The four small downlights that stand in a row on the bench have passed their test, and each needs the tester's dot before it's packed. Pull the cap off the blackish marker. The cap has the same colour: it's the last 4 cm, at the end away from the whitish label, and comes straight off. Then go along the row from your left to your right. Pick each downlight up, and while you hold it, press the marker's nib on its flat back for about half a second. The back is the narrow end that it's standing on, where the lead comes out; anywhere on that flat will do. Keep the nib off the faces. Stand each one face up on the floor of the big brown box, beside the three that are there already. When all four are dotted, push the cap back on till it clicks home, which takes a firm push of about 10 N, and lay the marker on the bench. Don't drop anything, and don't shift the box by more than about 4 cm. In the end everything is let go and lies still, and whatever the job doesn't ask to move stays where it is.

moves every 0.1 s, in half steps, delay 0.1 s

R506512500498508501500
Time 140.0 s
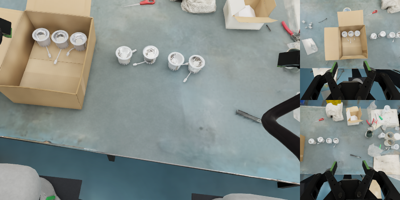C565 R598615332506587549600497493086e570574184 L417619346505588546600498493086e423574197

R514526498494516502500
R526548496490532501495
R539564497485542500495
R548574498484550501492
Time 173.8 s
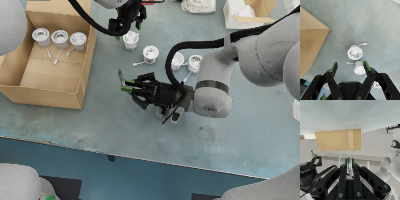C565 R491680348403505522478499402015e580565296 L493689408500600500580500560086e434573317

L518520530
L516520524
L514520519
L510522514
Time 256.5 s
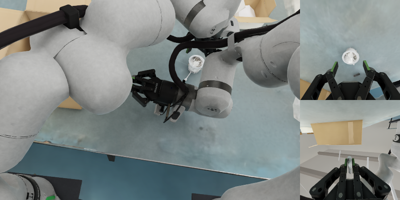C565 R491673348403496522478500403015e581564295 L562696386498600498573500431083e476595312

L511534507
L511526507
L509520508
L508518506
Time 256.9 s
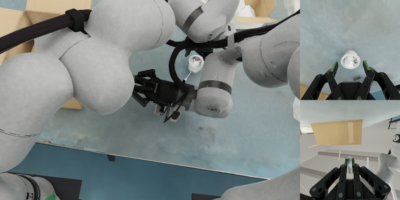C565 R491673348403496522478500403015e581564295 L562702386498600498573500431083e476598313

L508520506
L508518506
L508518506
L506518506
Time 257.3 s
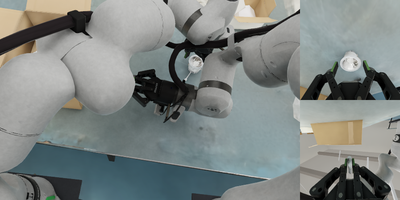C565 R491673348403496522478500403015e581564295 L562704386498600498573500431083e477599314

L506514506
L506508506
L506504506505500496460
L506502506505500496460
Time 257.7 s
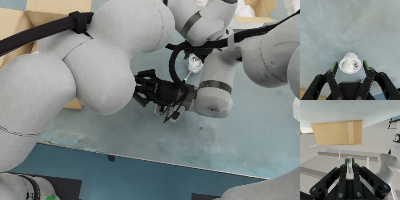C565 R491673348403496522478500403015e581564295 L562706386498600498573500431083e477600314

L506502505503500497460
L503502503503500497460
L503504503504500499460
L502504501504500499460
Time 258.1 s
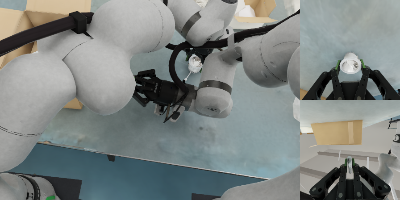C565 R491673348403496522478500403015e581564295 L562706387499600499573500431065e477600314

L500504500502500499460
L498504499
L498504499
L498504499
L498504499
L498504499
L498504499
L498504499
L498504499
L498504499
L498504499
L498504499
L498504499
L498478499
L498452499
L493408496
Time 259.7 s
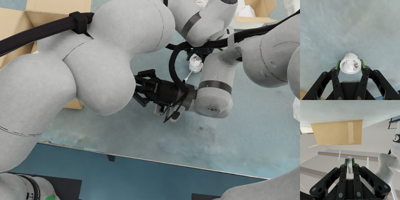C565 R491673348403496522478500403015e581564295 L563705387500600500572500431065e477600314

L485364492
L457342475497502503490
L430338456495504504490
L430384454493504504490
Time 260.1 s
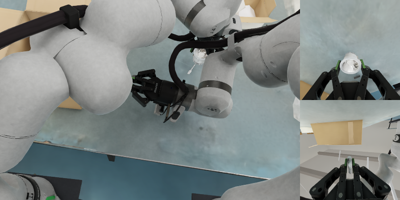C565 R491673348403496522478500403015e581564295 L564691389502600503572501431065e475593312

L407400441491506505490
L392408428490508503490
L379402418490510503490
L403420429490508501490
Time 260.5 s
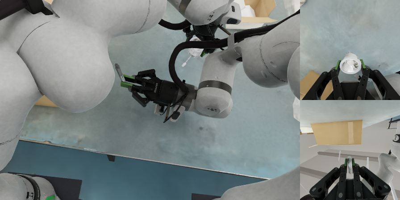C565 R491673348403496522478500403015e581564295 L554676386499600503570503428065e468579306

L400412426491508499490
L397408423493508498490
L389400417493510498490
L380390413493512498490
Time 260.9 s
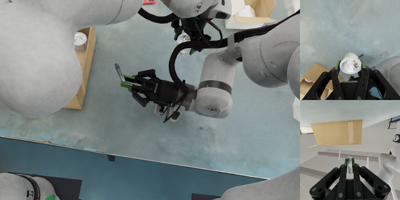C565 R491673348403496522478500403015e581564295 L541665379498600502566503425065e458566299

L407414428493508498490
L404412425493508498490
L401412421493508498490
L391402416493510498490
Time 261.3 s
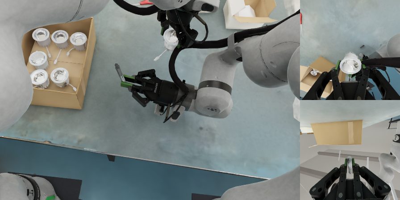C565 R491673348403496522478500403015e581564295 L528653373499600503563503422065e448556288

L391406418493510498490
L395416421495510497490
L404430425495508497490
L404450425493508498490
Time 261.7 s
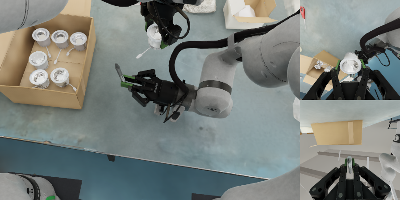C565 R491673348403496522478500403015e581564295 L514641366499600503559503419065e439550275

L405464427493508498490
L422474436493508498490
L425480439495506497490
L427484439495506497490
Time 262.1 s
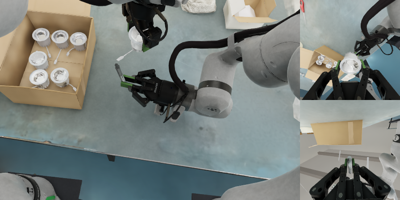C565 R491673348403496522478500403015e581564295 L502638359498600502556503417065e432547264

L429486440494506495490
L430486442494506495490
L443492448496506495490
L453500454496504495490
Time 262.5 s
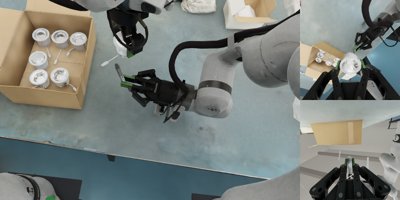C565 R491673348403496522478500403015e581564295 L492638354497600501554503416065e427547257

L472508463496504495490
L486512473498502494490
L497506482498502494490
L502504487498500494490
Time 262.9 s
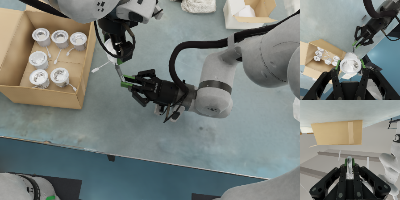C565 R491673348403496522478500403015e581564295 L487641351497600501553502415065e424547253

L503502491498500494490
L506498492498500494490
L506500494498500494490
L508502493498500494490
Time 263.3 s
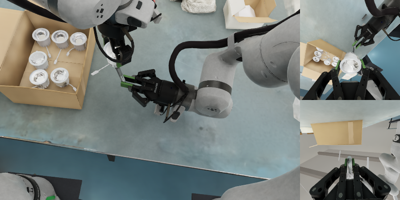C565 R491673348403497522478500403015e581564295 L486644350497600501553502415065e424547252

L508504493496500495490
R500496500 L508508493496500495490
R500494500 L508506493496500495490
R500494500 L508504493496500495490
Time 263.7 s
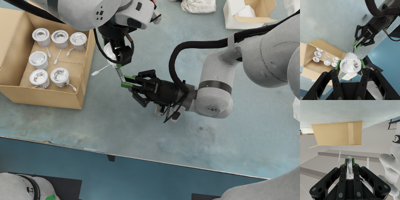C565 R492674348403497522478500403015e581564295 L486644350498600502553503415065e424547252

R498492499 L508504491496500495490
R498492499 L506502492494500495490
R498492499 L506502492494500495490
R498492499 L506502492
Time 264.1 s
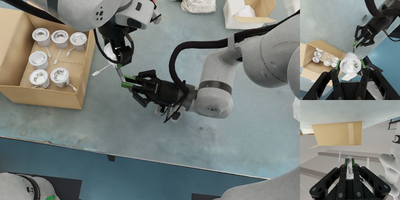C565 R492674348403498523477500403015e581564295 L487645350498600501553502415065e424547252

R498492501 L504502493
R498492501 L505502494
R498492501 L503502495
R498492501 L501502496
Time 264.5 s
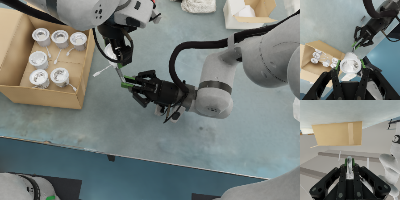C565 R492674348403498522478500403015e581564295 L487645350500600500553500415065e424547252

R498492501 L501502496
R498492501 L501476496
R498492501 L501450496
R500494500 L476444511499504502490
L452446529499508502490
R504510501 L439452539501508502490
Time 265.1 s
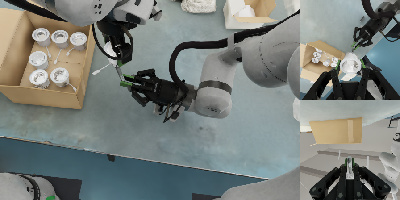C565 R491671348403494522478500402015e581564295 L487642350500600500552500414065e424547252

R506516500498500492490 L423462550501508502490
R506518500498500492490 L417468557501510502490
R506518500498500492490 L411474558501512504490
R504516501496500495490 L425476550502510506490
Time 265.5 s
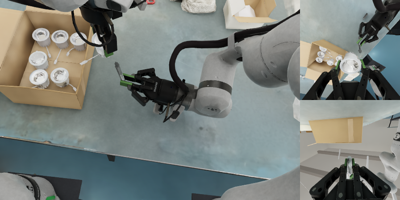C565 R491671348403494522478501402015e581564295 L479640356502600499549499413065e423547252

R504512499 L428488553502510506490
R502508499 L428498558502512508490
R502504499 L420508566502512508490
L431506563502510508490
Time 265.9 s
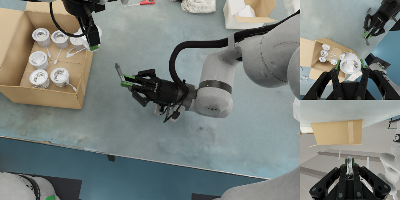C565 R491672348403496522478500403015e581564295 L467641362503600499543497410065e422547254

R515502495498500494490 L434514564502510508490
R531502493499500490490 L432518567504512507490
R545500489498500486490 L428526572505514509490
R542494487498498488490 L438518563505510509490
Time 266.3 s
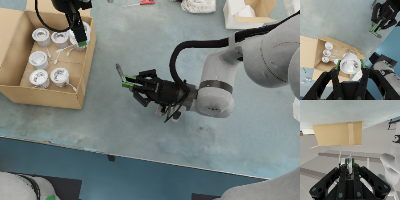C565 R492673348403498523477499403015e581564294 L459645367503600498540497408065e423547258

R559492480497498482490 L435522562502510508490
R572494476496498478490 L434526564502512508490
R587494471494498473490 L427532568504514507490
R576492475496498478490 L437524561504512507490
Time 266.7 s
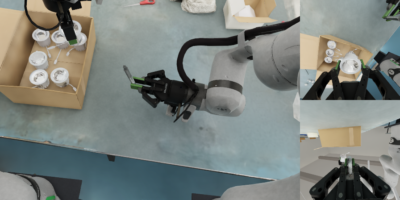C565 R499674347403507523477499403015e581560289 L451652373503600498535497406065e424547264

R580492474497498476490 L447532554502510508490
R582498473496498472490 L458540548502508508490
R592502472495498470490 L461550545502508508490
R568498477496498478490 L468536539502506508490
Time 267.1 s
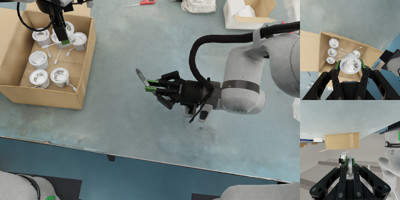C565 R511675346404520522477500403015e580554279 L444659379503600499531498405065e425547270

R571500478494498475490 L476546530502504506490
R573506480493498469490 L484556524
R565508480493498469490 L489552520
R573508484493498464490 L492562515
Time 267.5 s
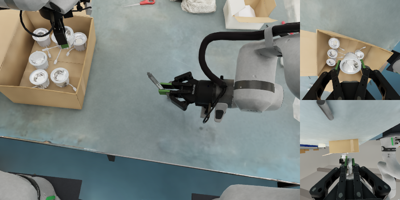C565 R524677344409536521477500403015e579551269 L441670382501600499529499404065e427549278

R581512484492498461490 L493568512
R566508484493498469490 L495550512
R571512487493498469490 L497550509
R577518485491498465490 L497548511
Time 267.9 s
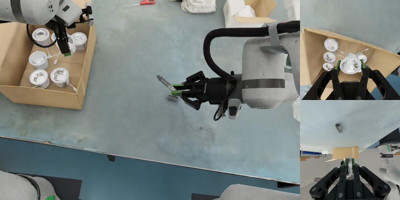C565 R535679344417553520477500403015e576548262 L440681382500600499529499404064e429551284

R565518487493498471490 L499536511
R569520487492498467490 L499536511
R576524487489498464490 L502538512
R563522487491496469490 L502526512
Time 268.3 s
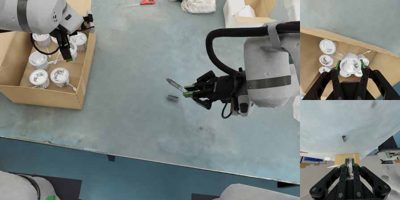C565 R546681344428567518476501403015e575548257 L440688382500600499529499404064e430553288

R567522488491496469490 L503528511
R574524490490496466490 L503528511
R562522490491496471490 L503520511
R567524492491496469490 L503522511
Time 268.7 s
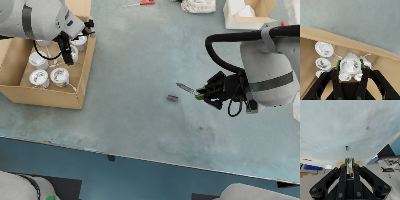C565 R558685344442580515476501403015e574547255 L440694382500600499529499404064e432554292

R573526492490496466490 L503522511
R560524492489496470490 L503514511
R563528493488496468490 L503516510
R569534494487496464490 L503516510
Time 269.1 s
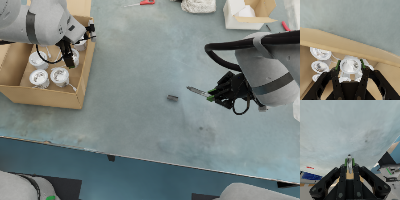C565 R569687344457589512475502403015e574547255 L440699382500600499529499404064e433556295

R552532493489496472490 L503510510
R541548492489496478490 L503510510
R534562490491494484490 L502508508
R528566487490494486490 L503504510
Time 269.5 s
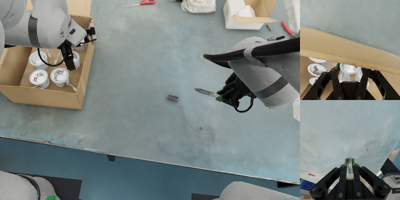C565 R578689345472595511474503403015e575547256 L440702381500600499529499404064e433557297

R517570487490494495490 L502504508
R507568488491494499490 L503502510
R501562489492494500490 L503502510
R497556490494492502490 L505500509
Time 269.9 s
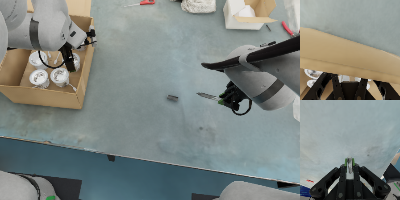C565 R581696344477597509474503404015e577548262 L440705381500600499529499404064e434558299

R495550491495492504490 L505496509
R494544494495490504490 L505492509
R494542494495490504490 L505492509
R493542496495490506490 L505492509
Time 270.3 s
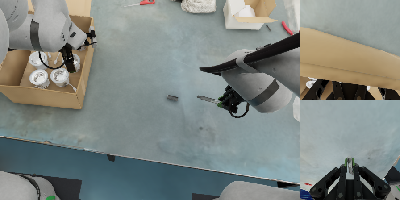C565 R582700344478597508473502404015e579550266 L440705381500600499529499404064e434558299

R493542496495490506490 L505492509
R490538495495492506490 L505492509
R490532495495492506490 L503492510
R490528495497492505490 L500494506
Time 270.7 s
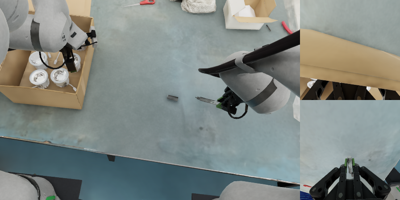C565 R582702344478597508474502404015e580550268 L440705381500600500528500404064e434558299

R491524497497492505490 L497494505
R490522495497492505490 L496496501
R490522495497492505490
R492520494497492505490
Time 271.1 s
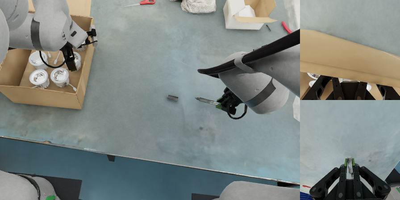C565 R582703344478597508474502403015e580551269 L440704382500600500529500404064e434558299

R495514497497496505490
R498508501
hold
hold
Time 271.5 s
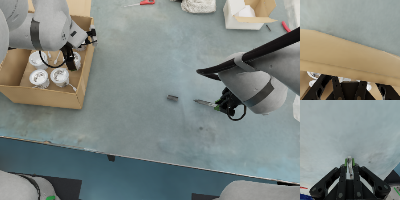C565 R581706343476597506477500403015e582552272 L440704382500600500529500404064e434558299

R498494499
R497494497
R496494495
R498494494
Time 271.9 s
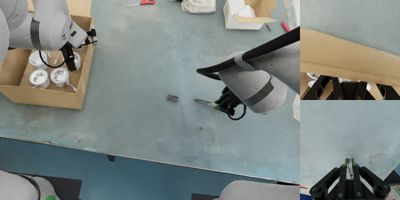C565 R581706344476597506477500403015e582552273 L440705382500600500529500404064e434558299

R499494496
R499494496
R499494496
R501494496
R501494498
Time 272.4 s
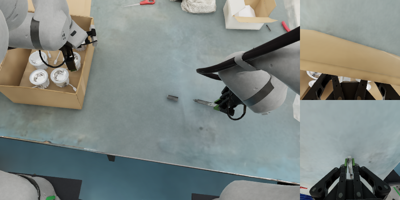C565 R581706344475597506477500403015e582552273 L440704382500600500529500404064e434558299

R501496498
R501498496
R501500496
R501502496
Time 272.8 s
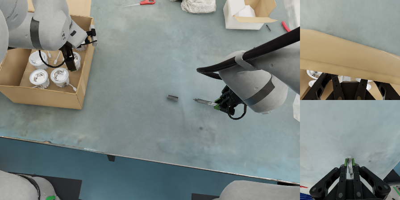C565 R581705344475597506477500403015e582552272 L440704382500600500529500404064e433558299

R501502498
hold
hold
hold
L502504499500500500514
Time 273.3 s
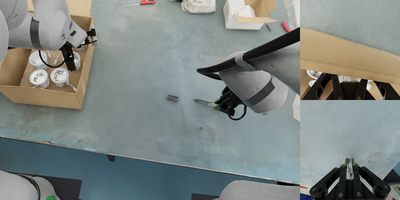C565 R581705343475597506477500403015e582552272 L440704382500600500528500404064e433558299

L502506499500500500514
L502504499500500500514
L502500499500500500507
L502474499
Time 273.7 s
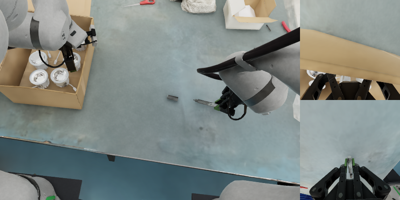C565 R581705343475597506477500403015e582552272 L440704382500600500528500404079e433558299

L502446499
L502400499
L502364501
L504354499501486502500
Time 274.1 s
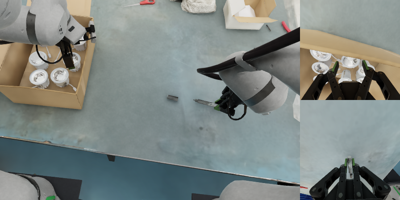C565 R581705343475597506477500403015e582552272 L440697382500600499527499404079e432555294

L506360498501476502500
L511386495501462504500
L517410495499452504500
L535442491498444507495
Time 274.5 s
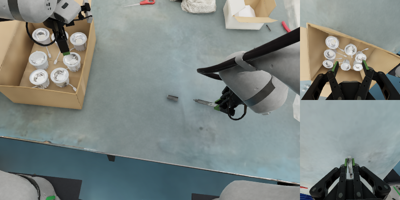C565 R581705343475597506477500403015e582552272 L439678382499600499534499406079e428550282

L551466491498442507495
L571488487496442507494
L587500484496442507500
L593506482495442506500
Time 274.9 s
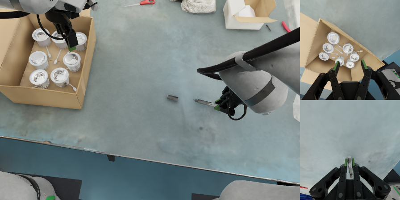C565 R581705343475597506477500403015e582552272 L445669379497600497560499420072e428549277

L595508484495442506500
L594510486495442506500
L595512488495440506500
L597514489495440504494
